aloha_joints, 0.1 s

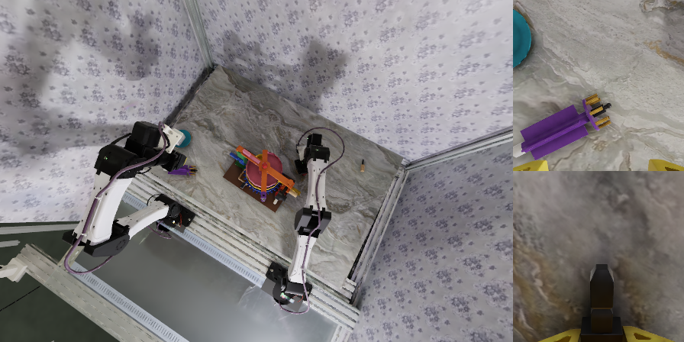R joints 20 153 145 -82 0 -22, 473 -129 14, -1 0 -100, 66 -75 0, 15. L joints 3 63 80 -84 1 5, 211 320 254, 38 2 -92, 1 -100 -1, 42. Camera 168 -44 942, 20 11 -97, 50 -87 0
[0.060, 1.105, 1.396, -1.465, 0.018, 0.087, 0.45, 0.348, 2.670, 2.529, -1.432, 0.003, -0.379, 0.16]

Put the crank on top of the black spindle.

[0.060, 1.105, 1.396, -1.465, 0.018, 0.087, 0.44, 0.348, 2.624, 2.578, -1.521, 0.000, -0.379, 0.00]
